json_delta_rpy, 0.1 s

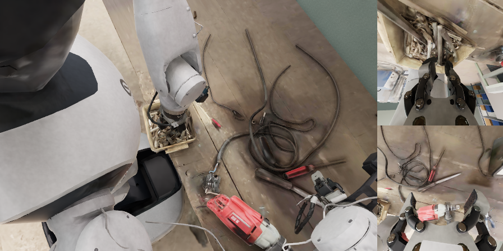R 460 -348 220, 55 14 -82, 26 -97 1, 120. L 199 1 74, -16 -6 -99, 30 -95 1, 18. Camera 145 -233 775, 14 30 -94, 91 -42 0

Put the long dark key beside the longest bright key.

{"left": {"position": {"x": 0.0, "y": 0.0, "z": -2.4}}}
